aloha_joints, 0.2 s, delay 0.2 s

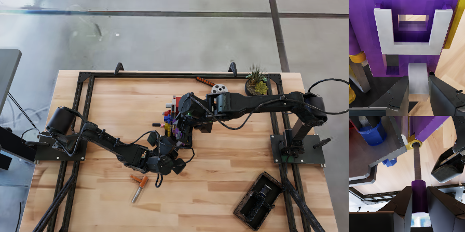R joints -2 101 89 -40 8 -170, 42 14 209, 15 60 -79, -97 25 0, 11. L joints -17 111 58 5 -48 -40, -5 6 82, 57 -65 -50, -74 -67 1, 14. Camera -300 14 1030, 41 1 -91, 1 -100 0
[-0.292, 1.936, 1.015, 0.091, -0.832, -0.695, 0.17, -0.034, 1.771, 1.555, -0.695, 0.137, -2.973, 0.14]

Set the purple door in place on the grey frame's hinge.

[-0.292, 1.936, 1.015, 0.092, -0.830, -0.689, 0.00, -0.033, 1.770, 1.502, -0.643, 0.138, -2.971, 0.00]
